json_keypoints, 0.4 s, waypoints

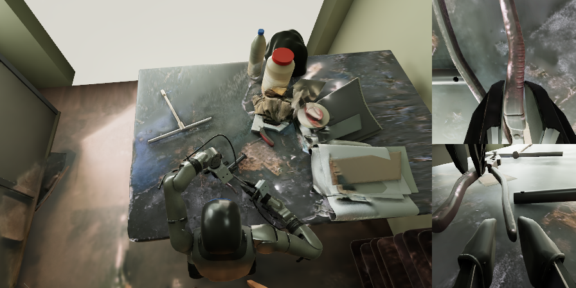R 239 -108 41, 66 74 -10, 73 -67 -11, 19. L 277 -3 62, -11 -16 -98, -57 82 -7, 16. Camera -97 17 1045, 48 -1 -88, -6 -100 -1
{"right": {"points": [159.7, -196.9, 53.5, 225.3, -95.1, 43.6, 253.6, -121.0, 39.3]}, "left": {"points": [290.2, 16.2, 179.3, 266.5, 12.1, 60.3, 287.2, -17.7, 62.8]}}

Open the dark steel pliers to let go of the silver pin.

{"right": {"points": [165.4, -184.6, 58.6, 230.5, -83.3, 42.5, 258.2, -108.7, 38.7]}, "left": {"points": [292.8, 24.2, 176.0, 273.0, 18.2, 57.3, 284.0, 1.5, 58.0]}}
